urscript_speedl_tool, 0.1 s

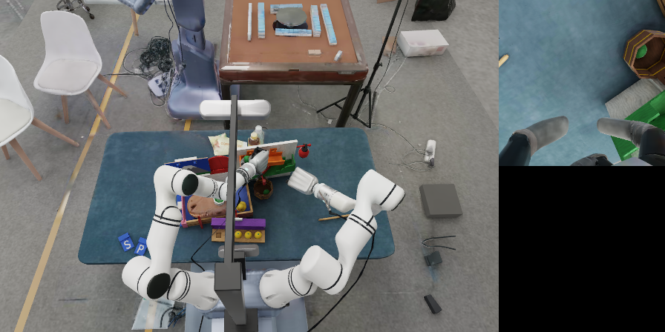R 201 1078 557, 3 97 25, -86 -11 50, 26, tips 2 97 122, -13 120 150, -15 79 83, -30 81 74, -49 81 77. L -10 1033 667, -48 72 50, 86 27 44, 31, tips 4 92 123, 27 120 145, 27 71 84, 38 80 72, 51 86 60. Camera 1290, 0 85 52, 100 0 0

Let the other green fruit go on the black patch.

speedl(in_tool([0.000, 0.000, 0.000, 0.00, 0.00, 0.00]), a=5) # right
rq_move(191) # right
set_thumb([0.000, 0.000, 0.000]) # right
set_index([0.000, 0.000, 0.000]) # right
set_middle([0.000, 0.000, 0.000]) # right
set_ring([0.000, 0.000, 0.000]) # right
set_little([0.000, 0.000, 0.000]) # right
speedl(in_tool([0.000, 0.000, 0.000, 0.00, 0.00, 0.00]), a=5) # left
rq_move(134) # left
set_thumb([0.009, -0.021, 0.030]) # left
set_index([-0.001, 0.043, 0.011]) # left
set_middle([0.000, 0.000, 0.000]) # left
set_ring([0.000, 0.000, 0.000]) # left
set_little([0.000, 0.000, 0.000]) # left
